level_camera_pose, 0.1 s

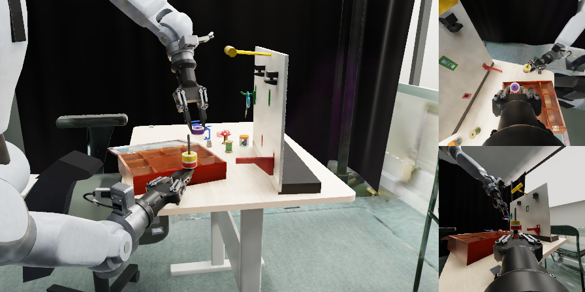R -76 342 884, 51 -20 84, 85 0 -52, 16. L -59 264 1006, 22 87 -44, -91 1 -42, 35. Camera 406, 0 30 95, 100 0 0
R481586471551480584585500448016 L485566501522587456409501458035

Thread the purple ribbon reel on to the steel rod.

R481586471551480584585500448000 L479561488521587455409500458020
